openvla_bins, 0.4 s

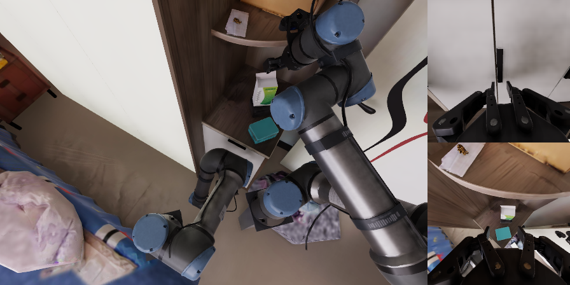R 212 -243 712, -10 -6 99, 98 -19 8, 69. L 72 122 1282, 19 -89 42, 0 42 91, 30. Camera 1648, 0 -42 -91

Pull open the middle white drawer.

128 128 128 128 128 128 198 139 112 136 128 128 128 89
